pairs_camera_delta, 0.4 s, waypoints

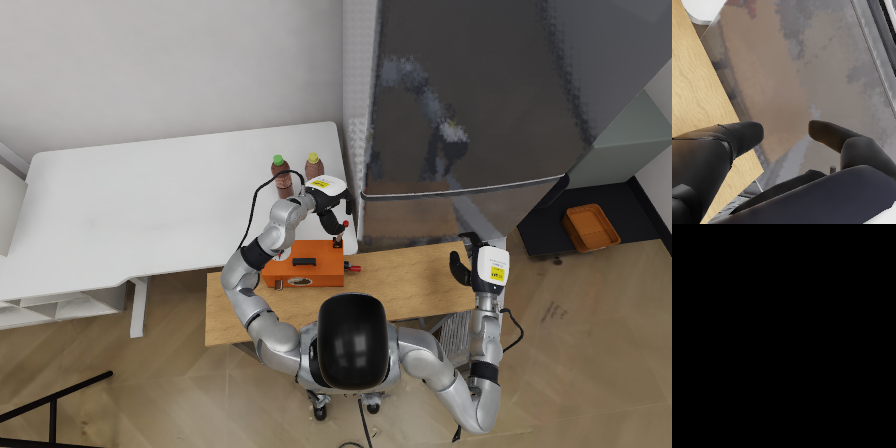R 333 59 983, -40 -43 81, 32 -89 -32, 40, tips -19 96 190, -20 149 198, -18 101 111, -37 101 107, -57 105 101. L 24 -12 965, 48 57 66, 38 -82 43, 38, tips 10 95 192, 12 149 197, 12 102 112, 31 108 109, 50 113 101. Camera 1120, -1 -46 -89

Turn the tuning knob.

R: position x=+1 y=+1 z=+0 rotation rx=+0.0 ry=-0.1 rz=+0.0 grip=+5 thumb thumb_x=+0 thumb_y=+1 thumb_z=+0 index index_x=+0 index_y=-2 index_z=+0 middle middle_x=+0 middle_y=+0 middle_z=+0 ring ring_x=+0 ring_y=+0 ring_z=+0 | L: position x=-16 y=-12 z=-17 rotation rx=-0.9 ry=+0.0 rz=-0.3 grip=+8 thumb thumb_x=+0 thumb_y=+1 thumb_z=+0 index index_x=+0 index_y=+0 index_z=+0 middle middle_x=+0 middle_y=+0 middle_z=+0 ring ring_x=+0 ring_y=+0 ring_z=+0
